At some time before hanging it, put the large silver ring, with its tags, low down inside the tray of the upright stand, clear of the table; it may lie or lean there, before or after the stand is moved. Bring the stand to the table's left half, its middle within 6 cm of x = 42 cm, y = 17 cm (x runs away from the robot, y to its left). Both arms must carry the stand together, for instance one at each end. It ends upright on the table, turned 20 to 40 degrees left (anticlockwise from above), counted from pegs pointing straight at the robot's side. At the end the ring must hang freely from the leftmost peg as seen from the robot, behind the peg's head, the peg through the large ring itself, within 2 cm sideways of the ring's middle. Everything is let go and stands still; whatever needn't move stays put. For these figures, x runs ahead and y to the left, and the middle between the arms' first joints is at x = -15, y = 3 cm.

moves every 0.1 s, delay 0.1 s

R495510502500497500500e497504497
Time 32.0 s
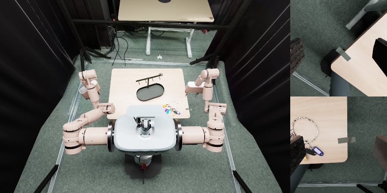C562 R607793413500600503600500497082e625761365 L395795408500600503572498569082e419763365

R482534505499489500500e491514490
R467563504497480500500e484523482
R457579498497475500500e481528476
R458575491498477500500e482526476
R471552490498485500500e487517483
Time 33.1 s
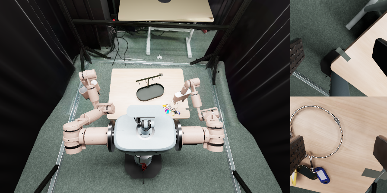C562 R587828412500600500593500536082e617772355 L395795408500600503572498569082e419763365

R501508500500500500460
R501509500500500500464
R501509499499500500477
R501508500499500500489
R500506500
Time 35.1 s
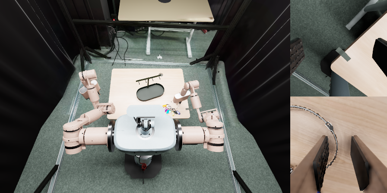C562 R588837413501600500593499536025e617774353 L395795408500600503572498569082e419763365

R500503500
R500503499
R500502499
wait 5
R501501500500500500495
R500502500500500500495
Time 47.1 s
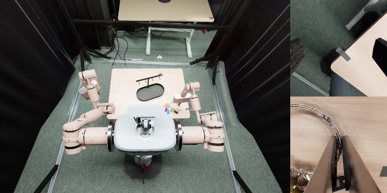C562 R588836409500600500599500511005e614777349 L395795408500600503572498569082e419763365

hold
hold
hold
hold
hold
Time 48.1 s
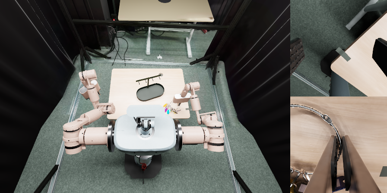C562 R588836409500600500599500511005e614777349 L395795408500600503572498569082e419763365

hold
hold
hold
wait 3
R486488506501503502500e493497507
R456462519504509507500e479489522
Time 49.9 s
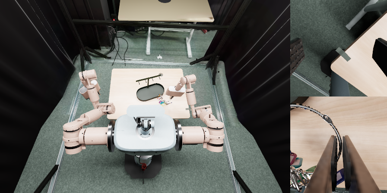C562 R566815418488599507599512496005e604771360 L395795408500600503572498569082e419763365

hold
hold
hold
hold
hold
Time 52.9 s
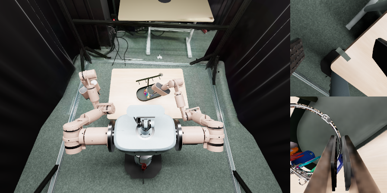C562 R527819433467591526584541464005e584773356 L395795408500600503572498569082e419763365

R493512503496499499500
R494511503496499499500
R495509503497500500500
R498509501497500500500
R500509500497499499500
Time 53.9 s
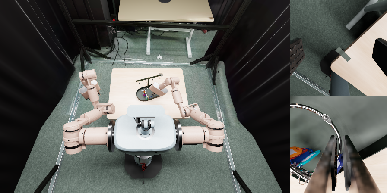C562 R524829434469594515585535461005e581767361 L395795408500600503572498569082e419763365

R502505501
R501505500498500499500
R501505499
R501504500
R501504500499500499500
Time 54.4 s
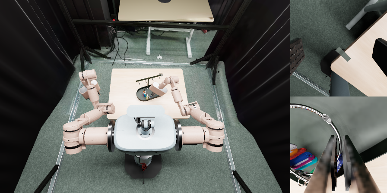C562 R524830435469594513586533460005e581765363 L395795408500600503572498569082e419763365

R501505499
R501504500498499500500
R501504500e504496505
R501503499
R502503499499500499500
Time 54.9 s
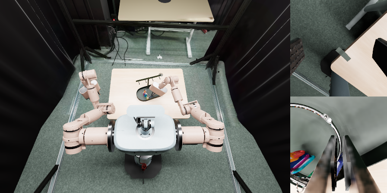C562 R524832436469595511586532460005e581764365 L395795408500600503572498569082e419763365

R502503500
R501503500
R501503499
R501503499499499499500
R501503499
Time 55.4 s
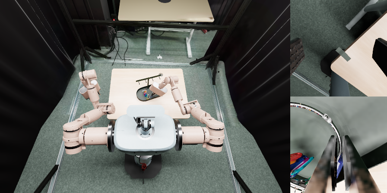C562 R525833436470595510586531460005e581764365 L395795408500600503572498569082e419763365

R501503499
R501503499499500500500
R500502499e503496504
hold
hold
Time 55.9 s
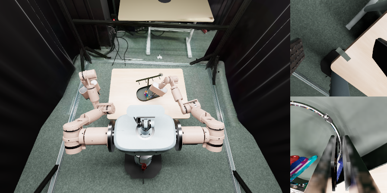C562 R525834435471595508586530459005e581763366 L395795408500600503572498569082e419763365

hold
hold
hold
hold
hold
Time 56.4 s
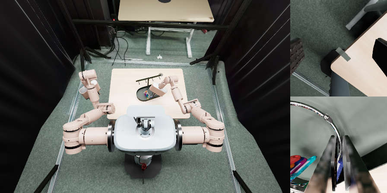C562 R525834435471595508586530460005e582763366 L395795408500600503572498569082e419763365

hold
hold
hold
hold
hold
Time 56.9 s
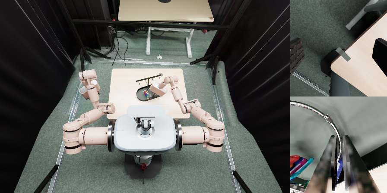C562 R525834435471595508586530460005e582763366 L395795408500600503572498569082e419763365

hold
hold
hold
hold
hold
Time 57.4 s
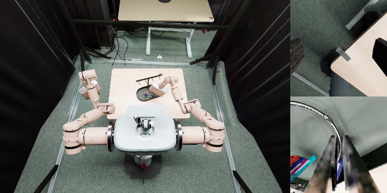C562 R525834435471595508586530460005e582763366 L395795408500600503572498569082e419763365

hold
hold
hold
hold
hold
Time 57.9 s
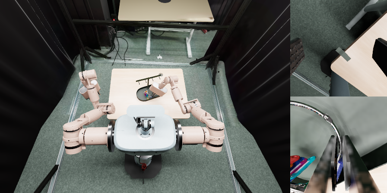C562 R525834435471595508586530460005e582763366 L395795408500600503572498569082e419763365

hold
hold
hold
hold
hold
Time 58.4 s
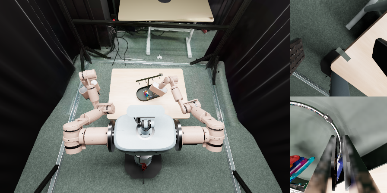C562 R525834435471595508586530460005e582763366 L395795408500600503572498569082e419763365

hold
hold
hold
hold
hold
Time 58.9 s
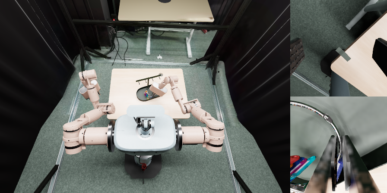C562 R525834435471595508586530460005e582763366 L395795408500600503572498569082e419763365

hold
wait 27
R500500500500500500522
R500500500500500500522
R500500500500500500509
hold
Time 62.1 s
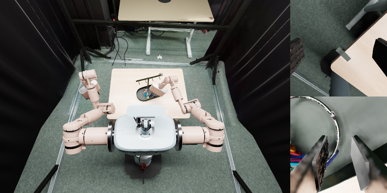C562 R525834435471595508586530460026e582763366 L395795408500600503572498569082e419763365

hold
hold
R500494500
R501488500502500500500
R501486500503500501500
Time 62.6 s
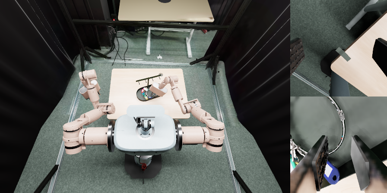C562 R525833435471595508587530460026e582763366 L395795408500600503572498569082e419763365

R500485499503500501500
R500486498503500501500
R500492499
R501498500
hold
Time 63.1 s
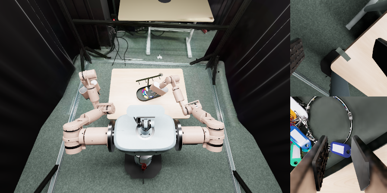C562 R526827435470594513586533462026e584765364 L395795408500600503572498569082e419763365

hold
hold
R505500505503498499500e504500500
R518501518510492496500e516503500
R534499532519485491500e530505499
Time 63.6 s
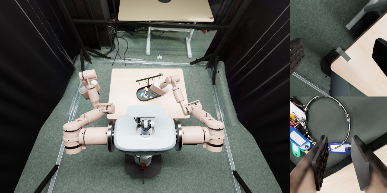C562 R528828437471594517589533468026e589766364 L395795408500600503572498569082e419763365

R546497540525479487500e542506496
R549493539527475485500e550506494
R546491531526473483500e552504492
R538490522523474483500e548501491
R528492513518479486500e539499492
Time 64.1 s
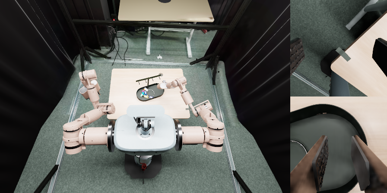C562 R549823455480585548597510524026e608768362 L395795408500600503572498569082e419763365

R517496506511487491500e525499494
R508499501504495496500e510499497
hold
hold
hold
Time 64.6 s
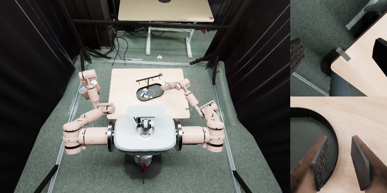C562 R554822457481582554594499535026e617767360 L395795408500600503572498569082e419763365

hold
hold
L501501502500500501500e500501500
L502503508501502503500e501502498
L506506517503504507500e503504496
L511509526504505510500e504506494
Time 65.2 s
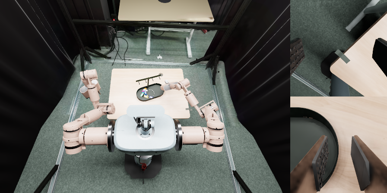C562 R554822457481582554594499535026e617767360 L395795411497600504573499568082e419763364

L519512531505508511500e506508492
L528515535507510512500e507509490
L539517538509512512500e509511488
L551519537510514511500e510511487
L563521533511515509500e511511486
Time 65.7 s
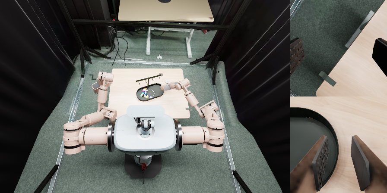C562 R554822457481582554594499535026e617767360 L409802429479596519582507557082e423767360

L574523527512517507500e512511485
L583525519512518505500e513511484
L588525509511518503500e514510484
L588524499510518501500e514508484
L585523492508518499500e512508485
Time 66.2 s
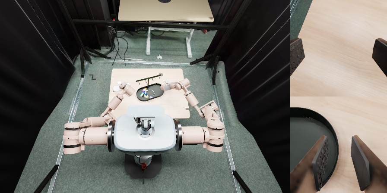C562 R554822457481582554594499535026e617767360 L449813441479587546594505532082e429772353

L576520486507516498500e511506487
L564516484505513497500e509505489
L548513484503509498500e507503491
L528507490502505499500e504502495
L511503496e501501498
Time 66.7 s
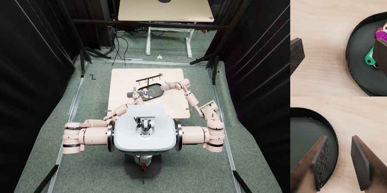C562 R554822457481582554594499535026e617767360 L482821435494582557599500511082e434775348

L502501499
hold
hold
hold
R499505501 L500504502500500500460
R498509502 L501508504500500500460
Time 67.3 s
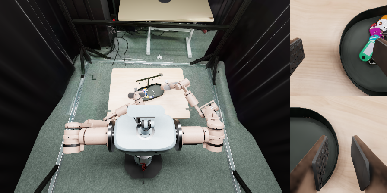C562 R554822457480582554594499535026e616768360 L484822435495582558600500509060e434775347

R498509502 L500509505500500500466
R499508502 L500508505500500500479
R499508502 L500507504500500500490e494498507
R499508501 L500506504e494498508
R499506500 L500504504
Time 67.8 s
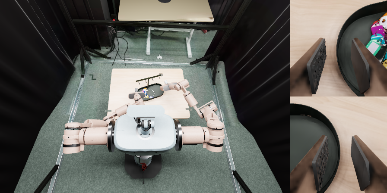C562 R553827458480582554594499535026e615768360 L485827436495582557600499510028e434774348

R500505500 L500504502
R500505500 L500505501
R500505500 L500505500
R500505500 L500505500
R500504500 L500504500
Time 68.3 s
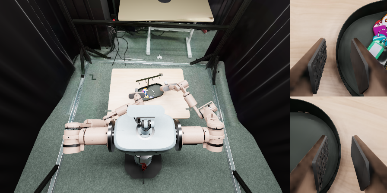C562 R553829458480582554594499535026e615769359 L485829437495582557600499510028e433774349

R500504500 L500504501
R500503500 L499504501
R500503500 L499503500
R500503500 L500502500
R500503500 L500502500
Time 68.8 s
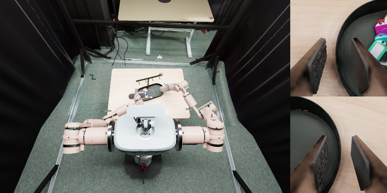C562 R553831458480582554594499535026e614769359 L485830437495582557600499509028e433774349

R500502500 L500503500
R500502500 L500503500
R500503500 L500502501
R500503500 L500502501
R500503500 L500502500
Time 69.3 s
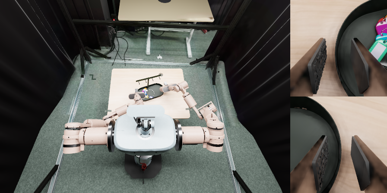C562 R553832458480582554594499535026e614770359 L485831438495582558600499509028e433774349

R500502500 L500502500
R500502500 L500503500
R500503500 L500503500
R500502500
hold
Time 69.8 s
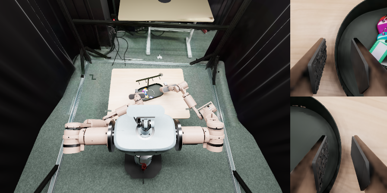C562 R553833458480582554594499535026e614770358 L485832438495582558600499509028e433774349

hold
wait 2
R500500500500500500474 L500500500500500500473
R500500500500500500474 L500500500500500500473
R500500500500500500494 L500500500500500500493
hold
